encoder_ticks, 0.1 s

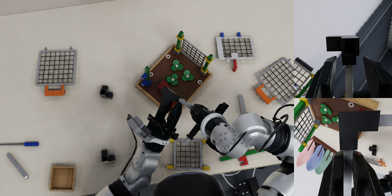R joints -73 -60 35 -31 -48 -75 67, 279 -76 152, 63 25 -74, -68 63 -37, 10. L joints -22 17 -50 -12 -59 -37 -3, 288 -20 205, 72 -44 54, -69 -38 62, 35. Camera 81 62 938, 29 -2 -96, -8 -100 0
1214,1362,2446,1691,1505,1189,2807,10,1797,2243,1475,1916,1382,1632,2012,35

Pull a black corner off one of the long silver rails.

1214,1362,2446,1691,1505,1189,2807,0,1778,2234,1485,1925,1379,1641,2026,35
